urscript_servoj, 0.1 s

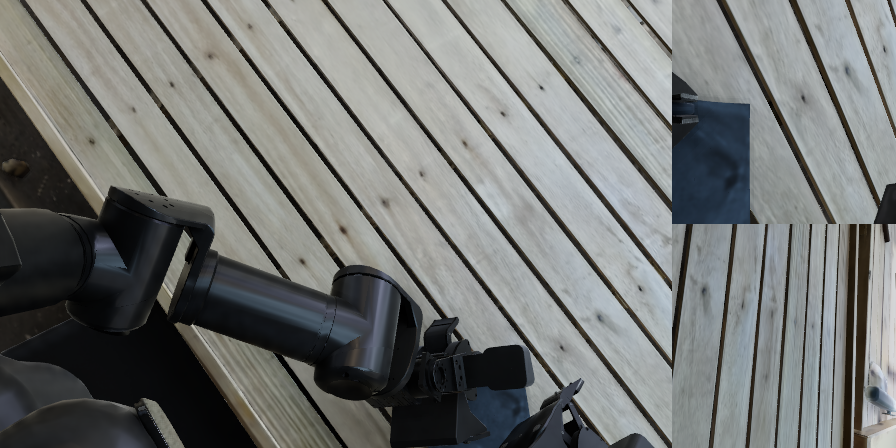R joints 13 -11 6 -97 -10 29 3, 465 -213 128, 80 15 -58, 17 -99 -3, 105. L joints -15 3 -59 -66 42 35 31, 372 -89 23, 49 -25 -84, -46 -89 -1, 9. Camera 217 13 1185, 9 14 -99, 83 -56 0
servoj([0.2355, -0.1898, 0.1049, -1.6969, -0.1735, 0.4996, 0.0523]) # right
rq_move(0) # right
servoj([-0.2606, 0.0457, -1.0313, -1.1559, 0.7336, 0.6058, 0.5376]) # left
rq_move(234) # left

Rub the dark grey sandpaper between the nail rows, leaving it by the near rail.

servoj([-0.2291, 0.1396, -1.0125, -1.2651, 0.7629, 0.6300, 0.5444]) # left
rq_move(255) # left
